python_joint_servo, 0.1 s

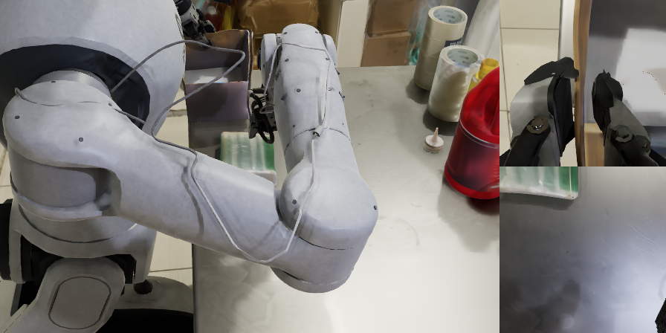R joints -1 -66 0 -111 -10 2 67, 302 77 177, 3 44 -90, 100 -5 0, 119. L joints 65 35 -5 -127 -3 5 9, 184 524 110, 49 10 -87, 4 -100 -9, 10. Camera 146 -758 874, 8 73 -68, 99 -11 0
right.servo_j([-0.021, -1.160, 0.002, -1.944, -0.171, 0.035, 1.168])
right.gripper.move(0.119)
left.servo_j([1.141, 0.610, -0.087, -2.215, -0.051, 0.092, 0.157])
left.gripper.move(0.010)

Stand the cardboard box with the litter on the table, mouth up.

right.servo_j([-0.020, -1.159, 0.004, -1.945, -0.171, 0.033, 1.170])
right.gripper.move(0.120)
left.servo_j([1.120, 0.509, -0.216, -2.151, -0.091, 0.134, 0.044])
left.gripper.move(0.005)
